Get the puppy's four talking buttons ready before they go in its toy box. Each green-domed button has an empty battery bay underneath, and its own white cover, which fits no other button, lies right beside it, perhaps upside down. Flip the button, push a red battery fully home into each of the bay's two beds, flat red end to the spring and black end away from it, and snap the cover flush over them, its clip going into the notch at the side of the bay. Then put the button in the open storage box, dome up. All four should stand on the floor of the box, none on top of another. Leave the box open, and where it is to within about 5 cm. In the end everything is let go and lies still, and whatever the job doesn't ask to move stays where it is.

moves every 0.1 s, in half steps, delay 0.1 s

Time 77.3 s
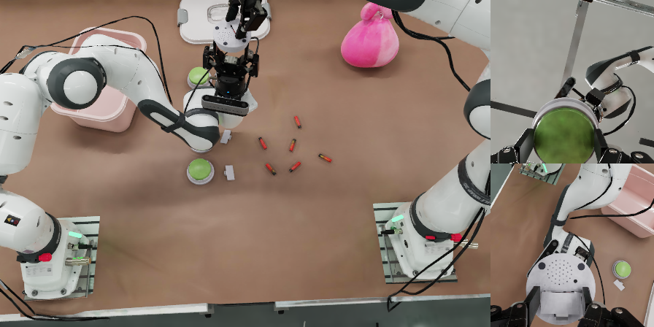C567 R493678404470594485460502592048e606630338 L492684402505400500598504483067e399686377

hold
hold
hold
hold
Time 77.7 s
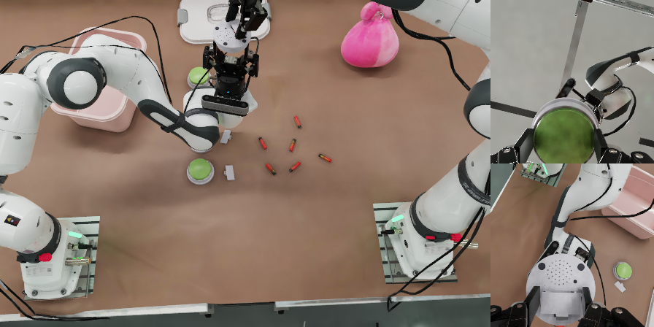C567 R493678404469594484460503592048e606630338 L492684402505400500598505483067e399686377

hold
hold
R502502496
R502502494
R502502494
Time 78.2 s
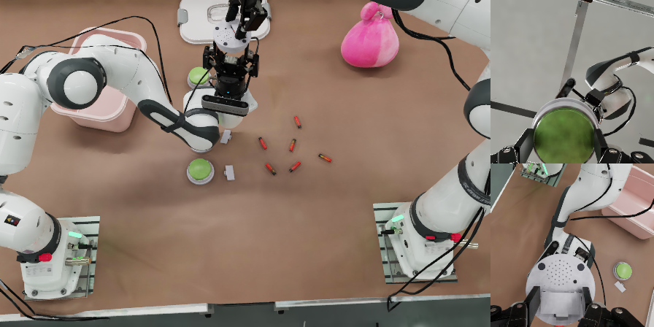C567 R493678404469594484460503592048e606630338 L492684402505400500598505483067e399686377

R504502494
R504502492
R504502494
R504502494
R504502494
R504502494
R502502496
R502502498
